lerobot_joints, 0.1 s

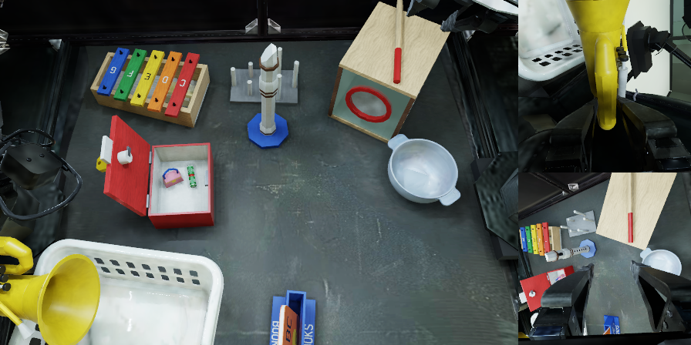R joints -19 -27 13 -19 81 87, 148 -211 331, 43 24 -87, -19 -92 -35, 45. L joints 19 -44 51 -41 102 33, -109 373 219, -71 8 -70, -66 27 70, 21. Camera -296 21 770, 45 -1 -89, -2 -100 -1
{"right_j1.pos": -18.7, "right_j2.pos": -27.1, "right_j3.pos": 13.2, "right_j4.pos": -19.1, "right_j5.pos": 80.9, "right_j6.pos": 87.4, "right_grip.pos": 75, "left_j1.pos": 18.8, "left_j2.pos": -44.4, "left_j3.pos": 51.4, "left_j4.pos": -41.4, "left_j5.pos": 101.8, "left_j6.pos": 33.2, "left_grip.pos": 35}

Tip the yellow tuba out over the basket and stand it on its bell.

{"right_j1.pos": -18.7, "right_j2.pos": -27.1, "right_j3.pos": 13.2, "right_j4.pos": -19.1, "right_j5.pos": 80.9, "right_j6.pos": 87.4, "right_grip.pos": 75, "left_j1.pos": 18.6, "left_j2.pos": -42.2, "left_j3.pos": 51.7, "left_j4.pos": -41.5, "left_j5.pos": 101.2, "left_j6.pos": 33.5, "left_grip.pos": 0}
